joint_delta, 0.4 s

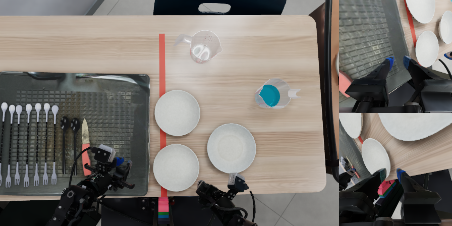R joints -37 21 -5 102 62 -14 -34, 137 -127 48, 40 35 -85, -42 -75 -51, 24. L joints 13 -37 24 91 -50 -7 33, 205 110 50, 38 -49 -79, -29 -87 40, 23. Camera 295 11 857, 7 -4 -100, 1 -100 4

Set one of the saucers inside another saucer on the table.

R500500500500500500500499 L238620588250381345724498
